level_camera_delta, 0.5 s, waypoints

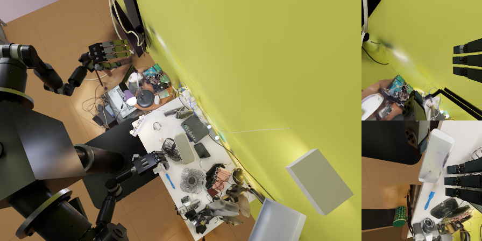R -197 1259 15, 9 91 -41, -99 12 5, 83, tips -110 -53 139, -137 -144 131, -111 -165 137, -86 -184 130. L -386 982 670, 65 63 42, 54 -78 33, 114, tips -112 41 144, -161 174 130, -136 197 129, -109 216 121. Camera 1278, 0 97 26, 100 0 0

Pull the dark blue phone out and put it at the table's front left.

R497478500500500500506t500502501i495494501m496495499r496495499 L501498500t500500500i500500500m501499500r501499500
